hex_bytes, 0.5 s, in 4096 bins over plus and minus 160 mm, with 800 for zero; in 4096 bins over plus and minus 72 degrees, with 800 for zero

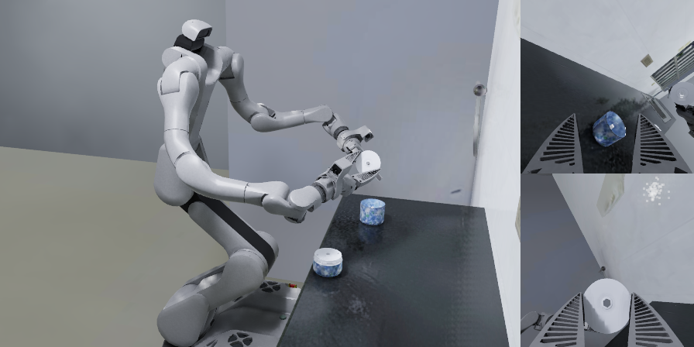R 346 595 1726, 71 -15 68, 66 47 -59, 78. L 431 731 2030, 34 31 -89, -58 -67 -46, 100. Base. Camera 874, 0 34 94, 100 0 0

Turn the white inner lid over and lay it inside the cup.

8247FD8098038067FA63A7EE80F81B7F18007F526B800800800
